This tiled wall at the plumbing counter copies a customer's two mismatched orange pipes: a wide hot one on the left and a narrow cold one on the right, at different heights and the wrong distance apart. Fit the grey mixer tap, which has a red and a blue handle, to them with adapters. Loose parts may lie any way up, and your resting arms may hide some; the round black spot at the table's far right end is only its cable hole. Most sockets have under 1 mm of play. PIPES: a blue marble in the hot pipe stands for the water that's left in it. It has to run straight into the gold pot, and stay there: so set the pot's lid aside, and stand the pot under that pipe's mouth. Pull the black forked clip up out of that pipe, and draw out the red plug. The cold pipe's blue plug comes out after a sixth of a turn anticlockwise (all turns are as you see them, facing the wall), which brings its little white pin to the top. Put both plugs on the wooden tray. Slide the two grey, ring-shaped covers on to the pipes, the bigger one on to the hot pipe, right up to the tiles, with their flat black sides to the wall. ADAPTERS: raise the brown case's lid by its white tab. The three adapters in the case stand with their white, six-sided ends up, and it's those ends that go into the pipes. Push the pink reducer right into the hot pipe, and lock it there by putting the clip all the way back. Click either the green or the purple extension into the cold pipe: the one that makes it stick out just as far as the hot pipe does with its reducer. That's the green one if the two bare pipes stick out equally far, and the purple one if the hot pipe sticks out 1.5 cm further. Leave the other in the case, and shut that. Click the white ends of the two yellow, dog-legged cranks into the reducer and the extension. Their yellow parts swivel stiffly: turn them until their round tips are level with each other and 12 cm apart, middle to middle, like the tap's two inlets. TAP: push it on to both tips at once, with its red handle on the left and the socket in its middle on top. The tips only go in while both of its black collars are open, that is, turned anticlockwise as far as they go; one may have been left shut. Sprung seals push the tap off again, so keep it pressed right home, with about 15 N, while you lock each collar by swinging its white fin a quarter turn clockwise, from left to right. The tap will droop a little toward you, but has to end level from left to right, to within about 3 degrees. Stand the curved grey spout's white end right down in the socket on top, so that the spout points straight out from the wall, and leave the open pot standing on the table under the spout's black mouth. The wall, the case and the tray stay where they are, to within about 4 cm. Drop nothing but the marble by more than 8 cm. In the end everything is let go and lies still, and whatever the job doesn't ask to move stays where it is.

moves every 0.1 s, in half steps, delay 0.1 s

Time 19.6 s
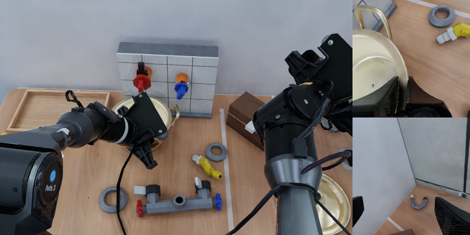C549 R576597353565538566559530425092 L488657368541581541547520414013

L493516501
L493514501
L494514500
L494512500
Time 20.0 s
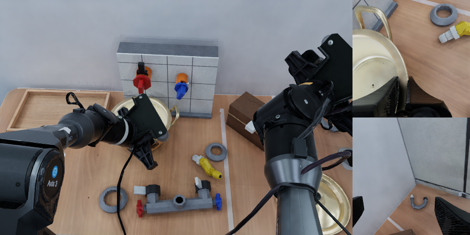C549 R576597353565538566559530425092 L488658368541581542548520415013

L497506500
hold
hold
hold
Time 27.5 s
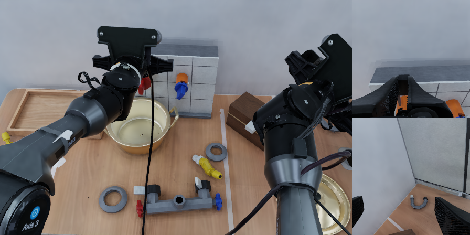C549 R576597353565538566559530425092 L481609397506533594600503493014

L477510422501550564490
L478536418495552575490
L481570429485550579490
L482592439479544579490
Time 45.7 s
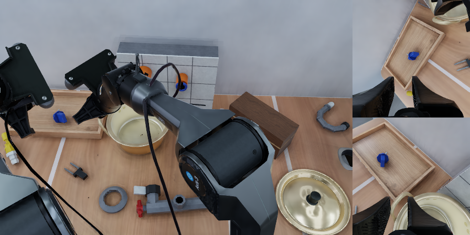C549 R465636383464580548573493568023 L425616365496578563547557433025

R664484462489538489500 L568518526499468470500
R664484465489540489500 L593524535502454459500
R666486463489540489500 L599526532503450458500
R666488466492538486500 L594524533507452462500
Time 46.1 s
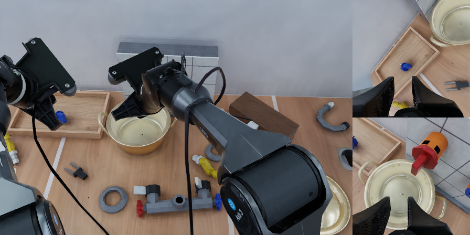C549 R492631378478583551586492550023 L439619370499579562570545444025

R667492468493536482500 L587522535509452466500
R667494471496534479500 L587518535510456468500
R669496472499532476500 L590514535513460468500
R666498466500532472500 L600512534515466463500
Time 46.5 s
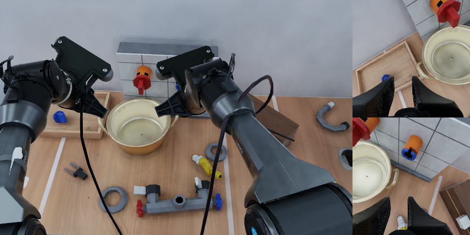C549 R519628375496584553594485531023 L455621375497576565588532466025

R664500459499530470500 L610514532517470461500
R663500449497532469500 L603520536516470459500
R662498442497532469500 L593524541513470459500
R608502456495520477500 L580532547510474465505
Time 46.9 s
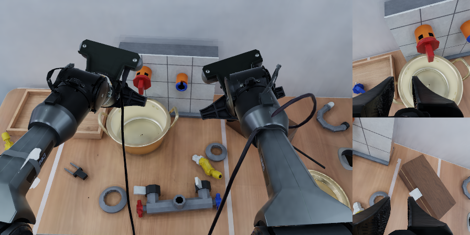C549 R546626369519582554594470512023 L472623381501571571598513485025

R554504472496510487500 L573538549509480469505
R516506485494502494500 L549530533506490480500
R504506487 L528518517504498490500
R504506487 L514508506
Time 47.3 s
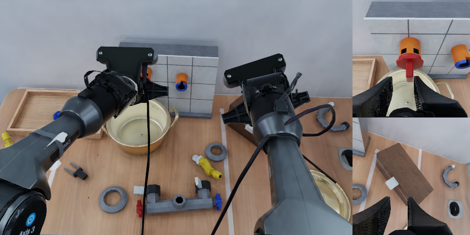C549 R552625367525581552593466509023 L479627387503568574600500497029

R504506487 L508508503
R503504489 L507508501
R501504493 L508508500
R501502496 L507508501
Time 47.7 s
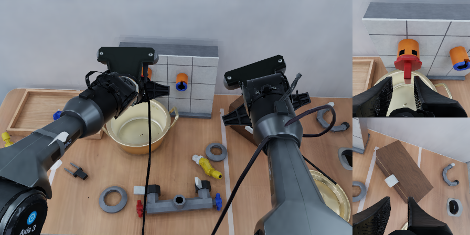C549 R553626365526582551593465509023 L480627387503567574600500496029

L504504501
hold
hold
hold
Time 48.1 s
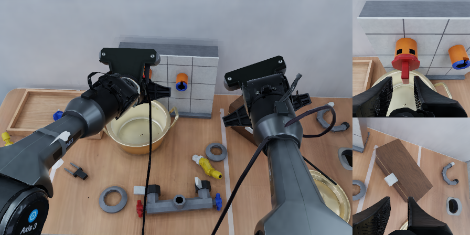C549 R553626365526582551593465509023 L480628387503567574600501495029

L504516513
L510532527501504499500
L508534531
L504528530
L497514520
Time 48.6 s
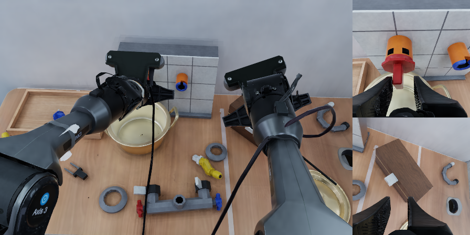C549 R553626365526582551593465509023 L483633391506567574600500491029

L493504513
L493496507501496499470
L491494506501496499470
L497494506501498499485
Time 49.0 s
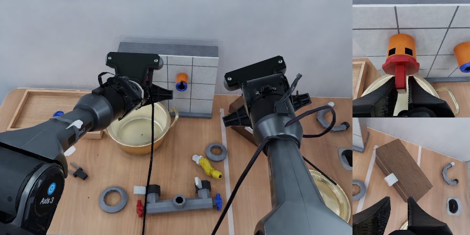C549 R553626365526582551593465509023 L481635392504568574600501494011

L504494504501500499490
L503494503501500499490
L503494503501500499490
L503494503
L503494503
L503494503
L503494503
L501496493
L500496483
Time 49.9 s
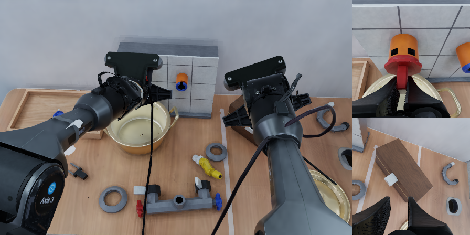C549 R553626365526582551593465509023 L481635392504568574600501494011

L500498475
L499498467
L499500462
L496500459
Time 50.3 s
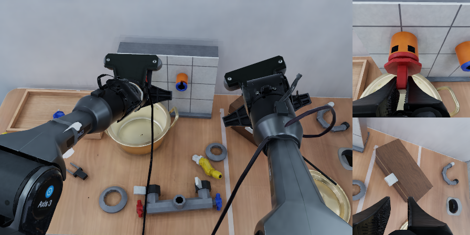C549 R553626365526582551593465509023 L481635390504567574600500495011

L498498466
L497498472
L497498472
L497500472
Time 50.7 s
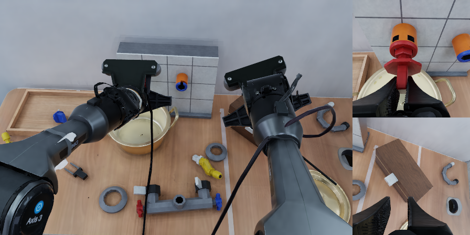C549 R553626365526582551593465509023 L481635386505567574600499494011

L495500472
L489504474
L486506480
L486506486
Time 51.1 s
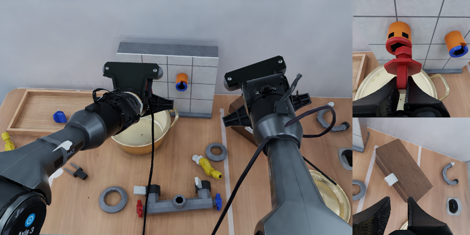C549 R553626365526582551593465509023 L482634384506566575600499493011

L485506487
L486506489
L487506490
L489506494
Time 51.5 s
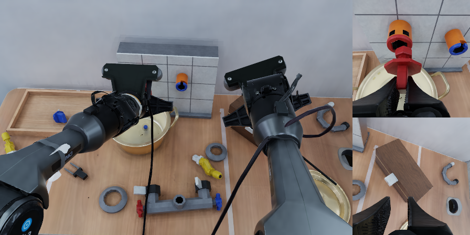C549 R553626365526582551593465509023 L482634383506566575600499492011

L492504497
L496502499
hold
hold
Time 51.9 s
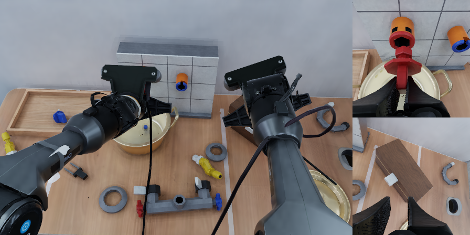C549 R553626365526582551593465509023 L481634382505567574600500493011

hold
hold
L450500504490476504490
L401502508482450507490
L370516524477440505490
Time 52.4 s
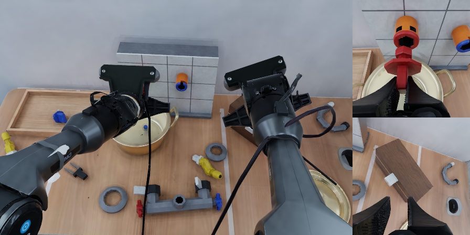C549 R553626365526582551593465509023 L475634383496569572600503502011

L361536535476440501490
L372562547475442494490
L379574551473442490490
L395588556470438481490
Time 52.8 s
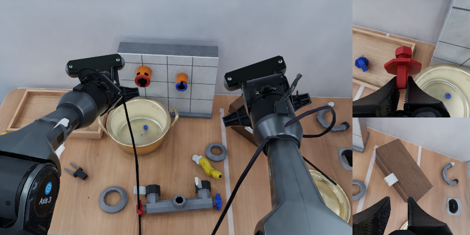C549 R553626365526582551593465509023 L452641390473578556593506536011

L405598557469434474490
L435602545475446474490
L459602529480462480490
L481584515489480489490
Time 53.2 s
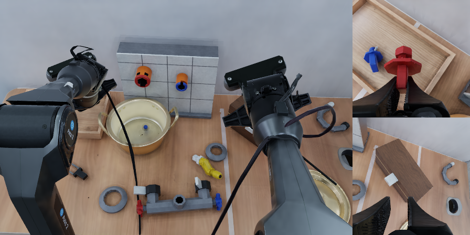C549 R553626365526582551593465509023 L438657398468588535578504562011

L494564508496490493490
L500536508501496496490
L501520507
L499512504
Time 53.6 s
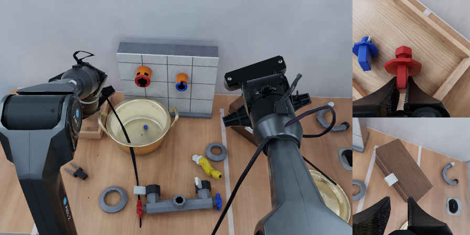C549 R553626365526582551593465509023 L438663399469590532575503566011

L499512504
L500512503
L500512503
L499508501
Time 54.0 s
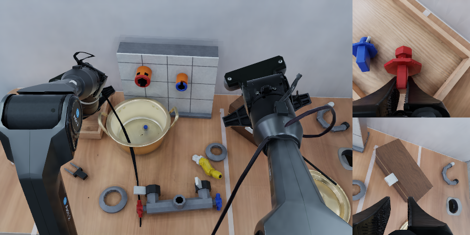C549 R553626365526582551593465510023 L438664399469590532575503566011

L499506501
hold
hold
hold
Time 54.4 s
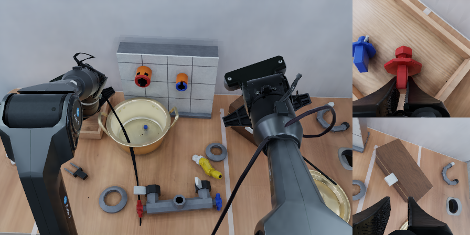C549 R553626365526582551593465510023 L438665399469590532575503566011

hold
hold
R487540501485488484493 L500498500500500500514
R475580503471474467493 L500500500500500500514
R472600511458462454500 L500500500500500500510
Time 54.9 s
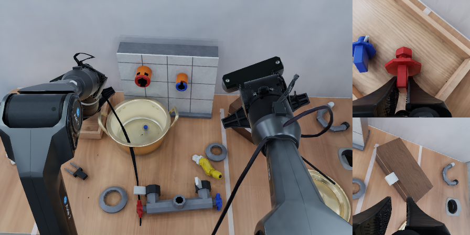C549 R551630365529583548590459518018 L438665399469590532575503566022

R479602518457458450500
R486588525460456447500 L501470496
R488582528462456447500 L503442492
R497574528467456443492 L500436469499488490510
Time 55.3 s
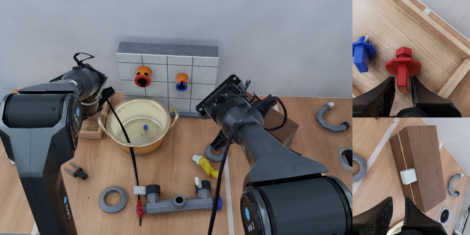C549 R546645371542583537566444550017 L438663399469589532576503565023

R501566527469456440492 L499440450499476482510
R507558527472458438487 L495462432497466472515
R510552527475458435490 L494478422496462467511
R508532517485472456500 L502498397491454459506
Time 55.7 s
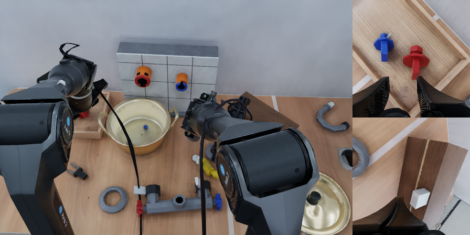C549 R543655376558572538530438573000 L436655391475593527564495577041

R507516507493486476500 L513510376485448450500
R504504501499498490500 L531520363481444443510
R506504497 L545524360478444440510
R506506497 L564520368478446440515
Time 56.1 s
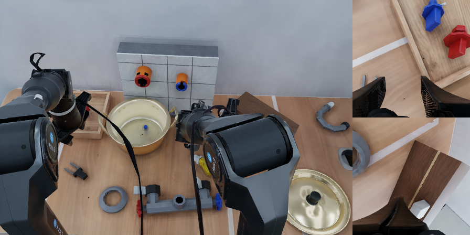C549 R543656378562568540519437575000 L437658370495599514534489593051

R506506497 L576516375479446439510
R504504499 L592510385482446439513
L604506389482446439509
L607504398484448440523
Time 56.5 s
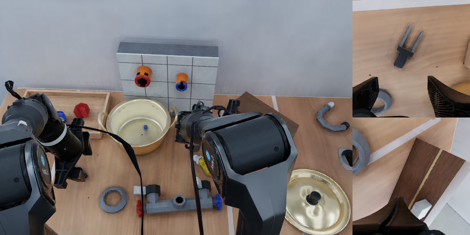C549 R544657378563567539519438576000 L448661350524597506501493600069

L606500405485450442519
L574496441490466462509
L541492474496482479500
L518492496499492490500
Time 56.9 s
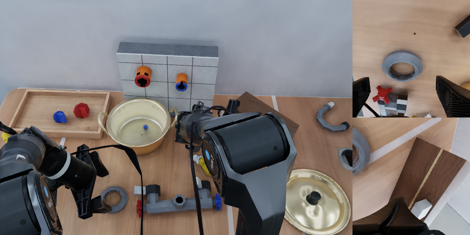C549 R544657378563567539519438576000 L459662338543590508479502598087

L511494497500496494500
L511494497500498494500
L511494497500498494500
L509494497
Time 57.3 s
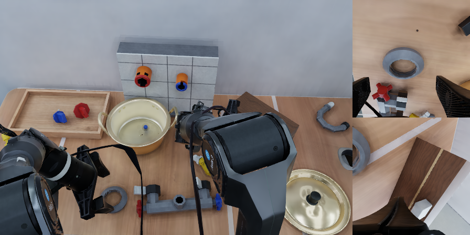C549 R544657378563567539519438576000 L460662338544590509478501598087

L506496497
L504498499
hold
hold
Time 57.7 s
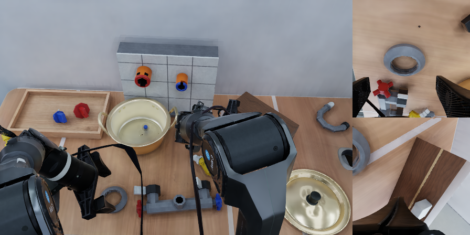C549 R544657378563567539519438576000 L461661338545589509478502597087

hold
R511514509
R525528517499498499500
R529522522
R528508523
R517476517
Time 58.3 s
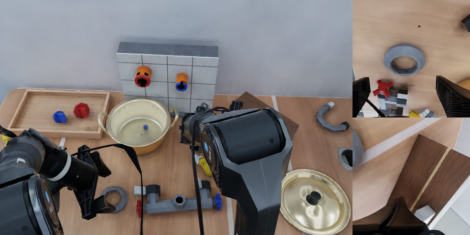C549 R548660379565566538517438577000 L461661338545589509478502597087

R507448516
R504430518
R511416523
R521416527
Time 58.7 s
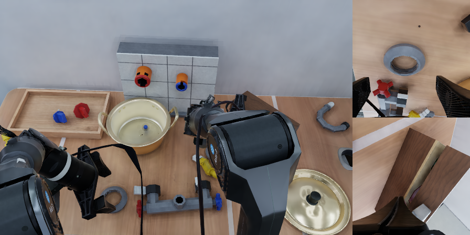C549 R549653382564567538517440578000 L461661338545589509477502597087

R527420530
R534428534
R538432539
R541440541
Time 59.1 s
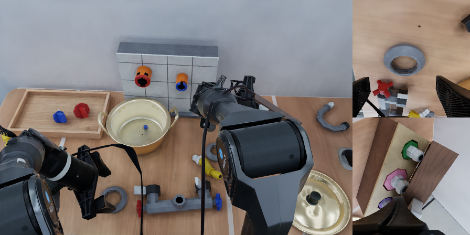C549 R554643387564567538517440578000 L461661338545589509477502597087

R542448543
R541460541
R538472541
R534482540
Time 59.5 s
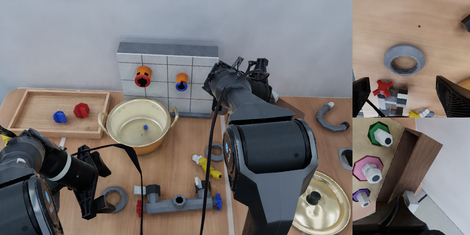C549 R561637392564567538517439577000 L461661338545589509477502597087

R532486541
R519488531
R510490521504496501500
R490486507506496503500
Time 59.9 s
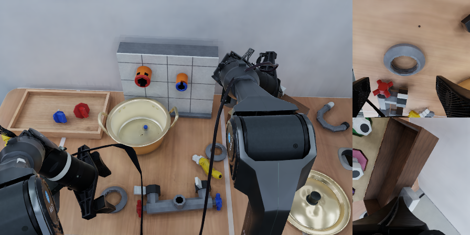C549 R565636396565567537518440578000 L461661338545589509477502597087

R480482500506498503500
R479482496506498503500
R469470488506498503500
R466462480506500503500
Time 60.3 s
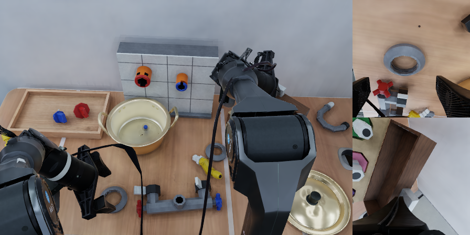C549 R563635395564566538517439578000 L461661338545589509477502597087

R473466484
R485478490
R493488496
R497490497
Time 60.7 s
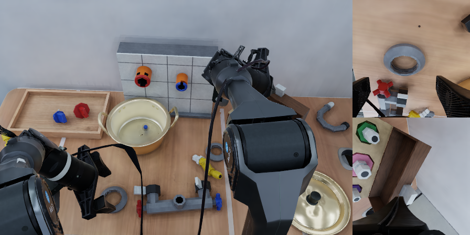C549 R559632394564566539516439577000 L461661338545589509477502597087

R499490499
R499488499
R497490500
R500494500
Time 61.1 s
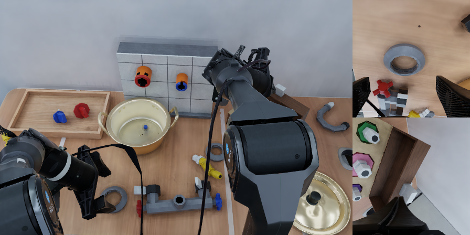C549 R559631393564566539517438577000 L461661338545589509477502597087

R499498501
hold
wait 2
L504524501500500497500
L508548503500502494500
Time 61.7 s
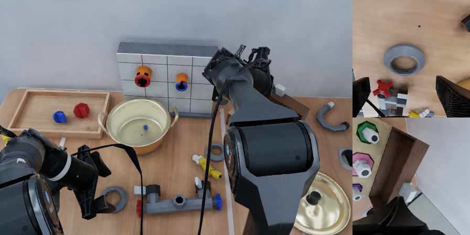C549 R559631393564566539517438577000 L461662338545589508477503597087

L504544504
L501540507
L503536509
L503528506
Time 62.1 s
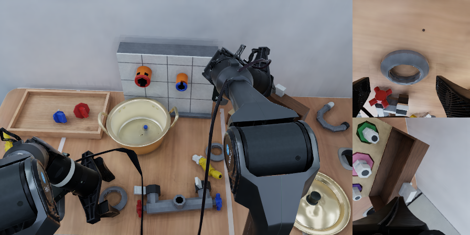C549 R559631393564566539517438577000 L462668338548588508477503597087

L501518504
L500510503501502501460
L500508500500502503460
L500508500500502503460
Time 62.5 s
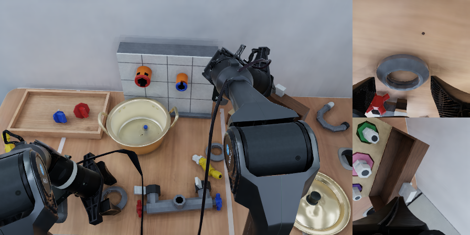C549 R559631393564566539517438577000 L463669339548587509477503597065

L500508500499502501460
L497508500500502503460
L497508500500502503460
L497508500
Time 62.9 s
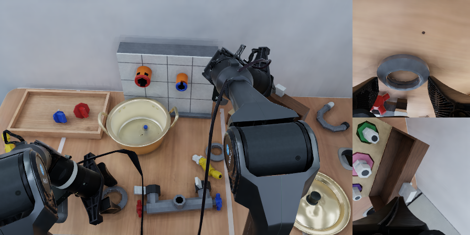C549 R559631393564566539517438577000 L463669339548587509477503597065

L497508500
L497508500
L497508500
L497490500
L497472500
L499458499
L499452499499504501460
L499466499499504501468
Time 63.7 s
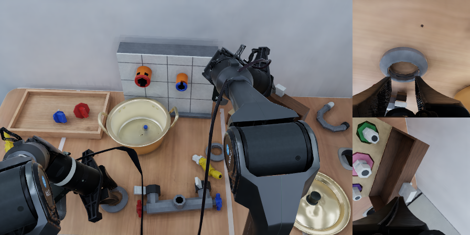C549 R559631393564566539517438577000 L463664339548587510476502597019

L499484499499504501481
L500500500500500500500
L500500500
hold
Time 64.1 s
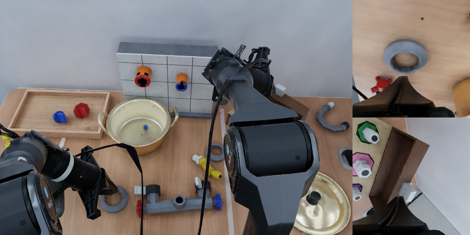C549 R559631393564566539517438577000 L463662339548587509476503597000

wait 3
L500500500500500500540
L500500500500500500540
L500500500500500500540
L500500500500500500540
L500500500500500500540
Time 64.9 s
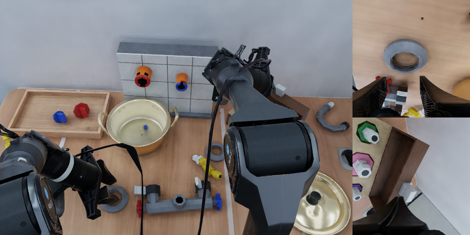C549 R559631393564566539517438577000 L463662339548587509476503597060

L500500500500500500527
L500500500500500500511
hold
hold
